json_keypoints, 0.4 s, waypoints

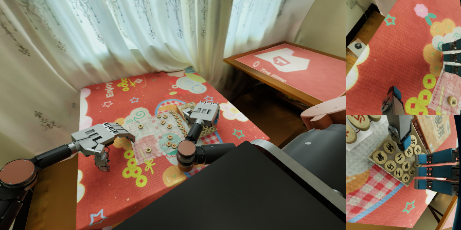R 479 -428 26, -9 -15 -99, 1 99 -15, 23, tips -99 -67 135, -93 -102 130, -68 -119 127, -41 -133 122. L 526 47 32, -3 24 -97, 78 -60 -17, 145, tips -104 36 147, -159 207 125, -127 221 126, -95 234 127. Base. Head -32 46. Camera 120 -32 613, 60 -36 -71, -52 -85 0
{"right": {"points": [489.4, -410.8, 144.2, 478.5, -449.8, 29.2, 479.1, -407.1, 22.8], "thumb": [-98.8, -67.2, 134.6], "index": [-93.3, -102.4, 130.1], "middle": [-67.8, -118.6, 126.7], "ring": [-41.4, -133.1, 122.4]}, "left": {"points": [530.0, 18.3, 148.6, 590.8, -1.9, 17.8, 461.3, 96.3, 46.6], "thumb": [-103.8, 35.7, 147.2], "index": [-158.8, 207.5, 125.2], "middle": [-126.6, 221.2, 126.3], "ring": [-94.6, 234.4, 126.9]}, "base": [0.0, 0.0, 0.000], "head": [-0.558, 0.802]}

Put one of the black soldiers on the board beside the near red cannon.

{"right": {"points": [489.3, -407.9, 144.9, 477.1, -447.9, 30.0, 480.8, -401.8, 23.1], "thumb": [-98.6, -67.2, 134.6], "index": [-92.8, -101.8, 129.6], "middle": [-67.4, -118.0, 126.3], "ring": [-41.2, -132.7, 122.0]}, "left": {"points": [528.7, 18.1, 149.1, 590.6, -1.4, 18.9, 461.3, 96.4, 46.7], "thumb": [-104.3, 35.5, 147.2], "index": [-157.9, 206.1, 126.2], "middle": [-126.8, 221.5, 126.1], "ring": [-94.7, 234.6, 126.7]}, "base": [0.0, -0.1, 0.001], "head": [-0.555, 0.801]}
